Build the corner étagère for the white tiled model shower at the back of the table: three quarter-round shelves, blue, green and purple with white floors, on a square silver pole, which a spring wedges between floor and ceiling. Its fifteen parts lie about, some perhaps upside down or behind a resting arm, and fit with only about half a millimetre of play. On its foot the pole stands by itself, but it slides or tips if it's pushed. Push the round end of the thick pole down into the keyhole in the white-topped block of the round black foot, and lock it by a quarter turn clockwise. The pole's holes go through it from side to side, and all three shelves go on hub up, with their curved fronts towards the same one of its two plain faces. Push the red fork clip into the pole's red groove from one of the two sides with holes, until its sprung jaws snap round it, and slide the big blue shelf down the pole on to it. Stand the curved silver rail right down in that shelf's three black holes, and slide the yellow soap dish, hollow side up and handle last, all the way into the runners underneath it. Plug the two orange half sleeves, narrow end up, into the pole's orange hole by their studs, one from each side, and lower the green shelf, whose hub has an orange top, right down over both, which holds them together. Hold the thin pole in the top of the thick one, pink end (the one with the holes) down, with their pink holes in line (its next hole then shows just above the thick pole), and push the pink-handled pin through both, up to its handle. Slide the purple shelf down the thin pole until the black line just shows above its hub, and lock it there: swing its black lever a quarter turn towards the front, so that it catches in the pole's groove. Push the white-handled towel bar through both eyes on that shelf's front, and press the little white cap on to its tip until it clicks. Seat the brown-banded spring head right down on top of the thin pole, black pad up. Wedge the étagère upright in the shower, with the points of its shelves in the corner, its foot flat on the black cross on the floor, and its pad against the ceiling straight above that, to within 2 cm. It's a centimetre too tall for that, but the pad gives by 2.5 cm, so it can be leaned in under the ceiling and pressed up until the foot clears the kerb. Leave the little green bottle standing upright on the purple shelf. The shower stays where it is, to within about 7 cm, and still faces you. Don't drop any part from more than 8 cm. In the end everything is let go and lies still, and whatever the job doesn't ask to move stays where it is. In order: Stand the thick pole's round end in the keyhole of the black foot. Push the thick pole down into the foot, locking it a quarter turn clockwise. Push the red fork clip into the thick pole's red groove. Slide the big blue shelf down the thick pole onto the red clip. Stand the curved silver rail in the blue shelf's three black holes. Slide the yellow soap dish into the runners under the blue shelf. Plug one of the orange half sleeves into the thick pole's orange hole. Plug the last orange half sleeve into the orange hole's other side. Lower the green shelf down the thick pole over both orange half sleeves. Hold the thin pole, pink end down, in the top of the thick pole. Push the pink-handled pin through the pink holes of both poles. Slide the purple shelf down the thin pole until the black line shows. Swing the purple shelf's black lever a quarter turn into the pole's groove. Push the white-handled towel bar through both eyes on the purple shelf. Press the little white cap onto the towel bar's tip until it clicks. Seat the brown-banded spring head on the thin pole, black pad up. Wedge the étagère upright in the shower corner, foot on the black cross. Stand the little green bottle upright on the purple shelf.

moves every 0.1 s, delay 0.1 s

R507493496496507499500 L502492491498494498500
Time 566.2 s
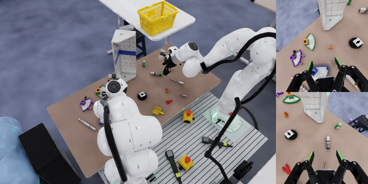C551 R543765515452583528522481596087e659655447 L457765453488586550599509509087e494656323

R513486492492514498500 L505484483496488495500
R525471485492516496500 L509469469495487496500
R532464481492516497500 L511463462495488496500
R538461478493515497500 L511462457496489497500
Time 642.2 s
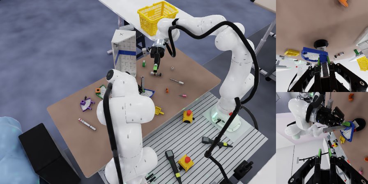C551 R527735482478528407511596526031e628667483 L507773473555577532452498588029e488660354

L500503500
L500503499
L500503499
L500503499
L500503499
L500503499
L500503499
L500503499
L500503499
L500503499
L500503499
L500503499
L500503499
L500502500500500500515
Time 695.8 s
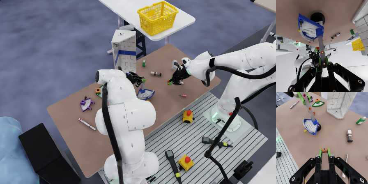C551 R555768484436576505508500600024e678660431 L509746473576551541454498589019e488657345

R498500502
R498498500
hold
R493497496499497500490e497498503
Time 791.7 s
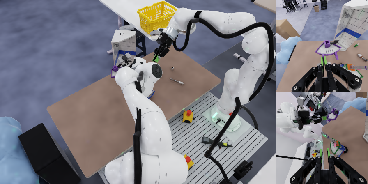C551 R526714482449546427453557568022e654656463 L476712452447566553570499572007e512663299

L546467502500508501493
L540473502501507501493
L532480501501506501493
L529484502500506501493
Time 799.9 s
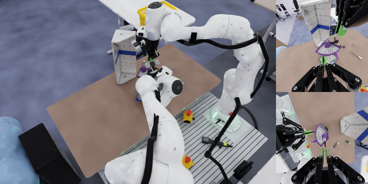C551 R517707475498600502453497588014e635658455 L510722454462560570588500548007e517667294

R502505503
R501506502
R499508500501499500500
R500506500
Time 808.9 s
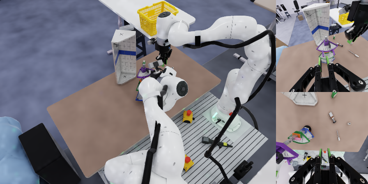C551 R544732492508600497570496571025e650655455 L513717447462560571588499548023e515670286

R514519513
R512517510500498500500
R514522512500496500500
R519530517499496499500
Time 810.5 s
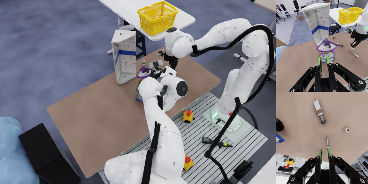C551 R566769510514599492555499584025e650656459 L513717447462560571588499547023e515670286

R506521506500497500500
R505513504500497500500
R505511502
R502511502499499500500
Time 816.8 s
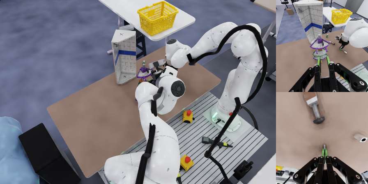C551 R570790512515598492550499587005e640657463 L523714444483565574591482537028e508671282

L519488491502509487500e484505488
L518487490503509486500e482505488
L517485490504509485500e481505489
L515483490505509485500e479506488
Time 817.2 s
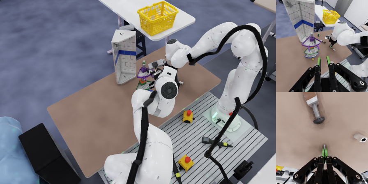C551 R570790512515598492550499587005e640657463 L531708440506563578589462524028e501673277

L513483489505508484500e478506489
L510482489505508484500e476506491
L507482489506507484500e474507491
L503483490506506483500e473507492
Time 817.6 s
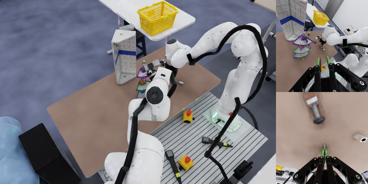C551 R570790512515598492550499587005e640657463 L536700436529552580579440511028e491676274

L500486490506505483500e472507494
L496489491505504484500e472508495
L494492490504503484500e471508496
L491496491503502484500e471509498
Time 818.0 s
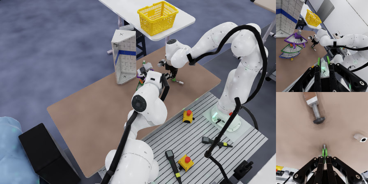C551 R570790512515598492550499587005e640657463 L535696432544538581562422503028e479678272

L490501492503501485500e470509500
L489506493502500486500e471508502
L490510493500499487500e471508503
L490513492499499488500e472509503
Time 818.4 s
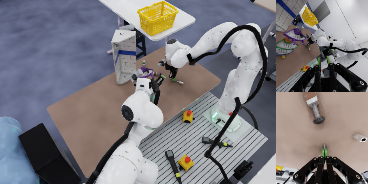C551 R570790512515598492550499587005e640657463 L531698429552527581543410502028e468682272

L492517492498498489500e473509504
L493520492497498490500e475509506
L495521492496499492500e477508506
L496521491495499493500e478509506
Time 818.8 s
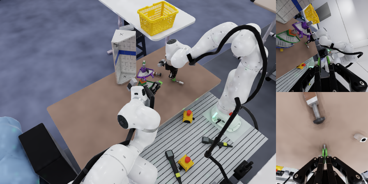C551 R570790512515598492550499587005e640657463 L529707426554523581529405508028e458685275

L497522490495499493500e480509506
L499521490495499494500e482507507
L500518492496500495500e485505507
L500515493496500497500e488504506
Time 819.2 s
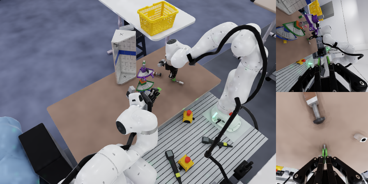C551 R570790512515598492550499587005e640657463 L529716422556525579520403516028e450687277

L500513493497499498500e491504504
L500509494498499498500e494503503
L500503497e497501502
L499499501e498501501
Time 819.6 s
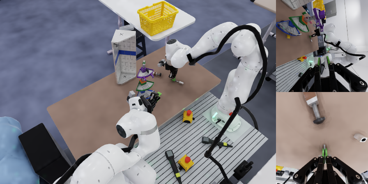C551 R570790512515598492550499587005e640657463 L529720420556526578517404520028e447688279

hold
hold
L498498501
L498499501
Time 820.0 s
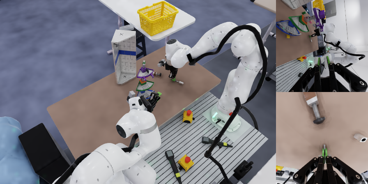C551 R570790512515598492550499587005e640657463 L529721420556526579517404520028e447688279

hold
hold
R500487500 L504501506
R500473499500501500494 L508503512
R498464495499509502494 L505503511e529480498
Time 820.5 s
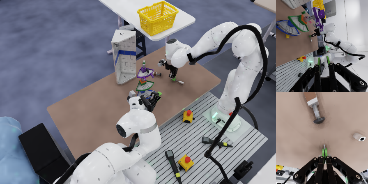C551 R570785512515599492550499587005e643657462 L531721422557526578518404520028e450686279

R497467491499516503494 L500500505e507492503
R495473486498516502494 L502497497
R494473482498515502494 L501499497
R493478484499511502494 L498499500
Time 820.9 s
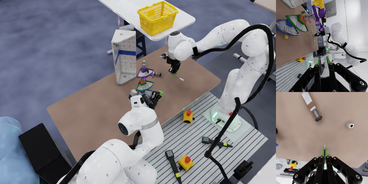C551 R568772507509599487569503572005e653655459 L531721423556526578518404520028e455682279

R493479482499510502494
R492479479498512501494
R490476476498511501494
R491475476498511501494 Le494500505
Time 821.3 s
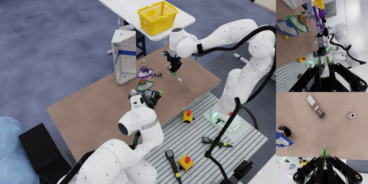C551 R564762499505599484580506560005e660655456 L531721423556526579518404520028e454682280

R490478475498511501494 Le493500506
R489478475498511501494
R493486484499507501494
R494487484498507501494
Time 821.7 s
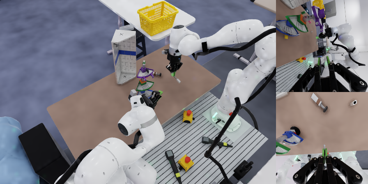C551 R561753489501598482588508548005e665655454 L531721423556526579517403519028e453682281

R491485478497510501494
R488478471497511501494
R493485481499507500494
R494489483499507500494 Le495499505
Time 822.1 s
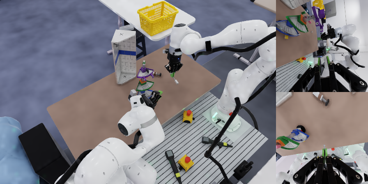C551 R557746480497598479593510535005e668656452 L531721423556526579517403519028e452682281

R490487478497510501494 Le495499506
R486481470497511501494
R492488482498507501494
R493491482498507500494
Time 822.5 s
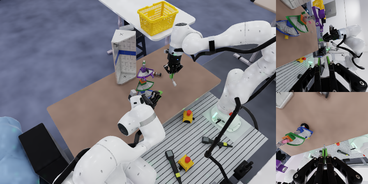C551 R553740471493597476597511520005e671656450 L531721423556526579518403519028e451682282

R490488476497511500494
R487483470497511501494
R487484470497512501494
R488488472496513500494
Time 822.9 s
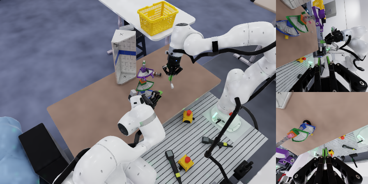C551 R549734461489596474599512504005e672656449 L531721423556526579518404520028e451682282

R489490475496511500494 Le495499505
R490491477496511501494 Le495499506
R491493480496511501494
R492494480497510500494
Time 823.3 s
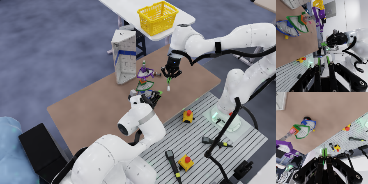C551 R545730451484594470598512487005e673657448 L531721423556526579517403520028e450682283

R494497488498506500494
R495497491497506500494
R495497491496508500494
R495498490497507500494
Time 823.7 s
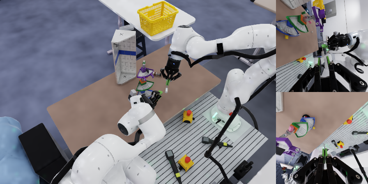C551 R543729446482593468596510475005e674657447 L531721423556526579517404520028e450682284

R496499492498506500494
R496499493498505500494
R497499495499503501494
R498500495497507500494e503501492
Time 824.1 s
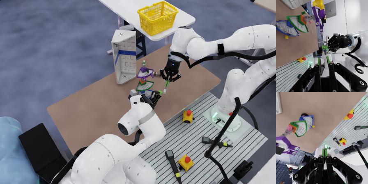C551 R542728443480592467595509469005e674657446 L531721423556526579518404520028e450682284

R497500494495512500494 Le496500505
R497500495496511500494 Le496500505
R498500496498505500494
hold
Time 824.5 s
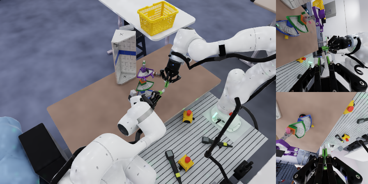C551 R541727441476591466590507456005e676657444 L531721423556526579517403519028e449682284

hold
hold
hold
hold
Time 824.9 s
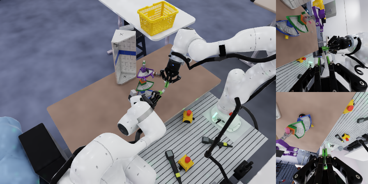C551 R541728441476591465590507456005e676658444 L531721423556526579517403519028e449682285

hold
hold
L504502505
L507503509
L509503512
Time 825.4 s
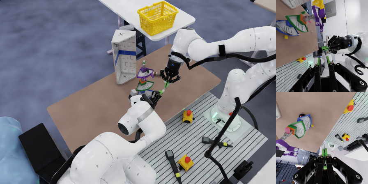C551 R541728441476591465590507456005e675657444 L533722425556526578518404520028e451680286

L507502509
L505501506
L502501503
L503500504e502496505
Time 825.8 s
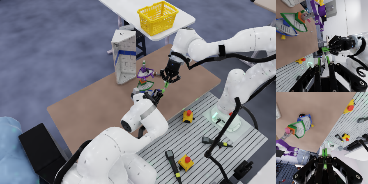C551 R541728441476591465590507456005e675657444 L535723428556526579518404520028e456675288

L504500504e503494507
L505501506
L505502506
L502501503500500500472
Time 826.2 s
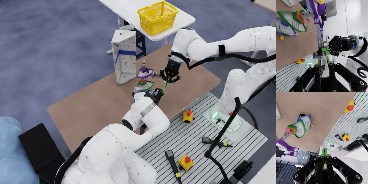C551 R541728441476591465590507456005e675657444 L537724430556527578518404520026e457673290

L500499501500500500472
L500499500500500500475
L500500499500500500485
L500500499500500500486
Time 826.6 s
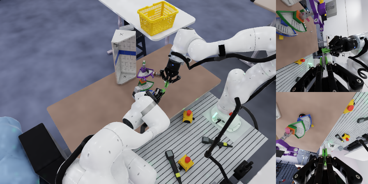C551 R541728441476591465590507456005e675657444 L536723430556527578518404520014e458672291

L500500499500500500486
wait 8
R500500501500500500514
R500500501500500500512
R500500501500500500512
hold
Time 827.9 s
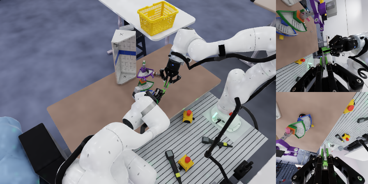C551 R541727441476591465590507456018e675657444 L537724430556527578518404520014e458672291

hold
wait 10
R503489504
R506477509
R509470511 L495497492
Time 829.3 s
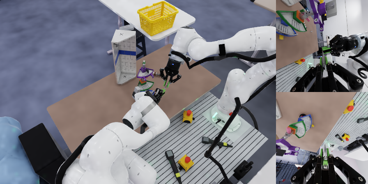C551 R542723443476591465590507456018e676658444 L537723430556527578518404520014e456673290

R509474510 L490495486
R505486505 L491495486
R502496502 L492497487
L492499489
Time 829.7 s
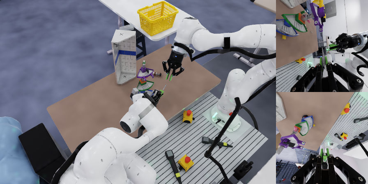C551 R544716446476591465590507457018e678658444 L533722425556527579518404520014e451679287

L491496487
L495498491
L497500494
L496500495
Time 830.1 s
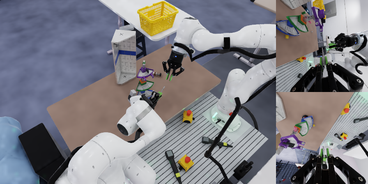C551 R544716446476591465590507456018e678658444 L531721422556527579518404520014e446684285

L495498493
L495498492
L496499493
L496499494
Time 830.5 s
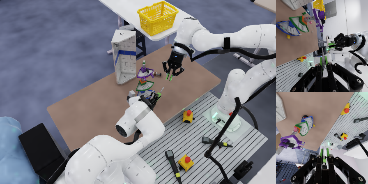C551 R544716446476591465590507456018e678658444 L529720419556527579518404520014e444687284

L497500495
L498500497
L499501499
hold
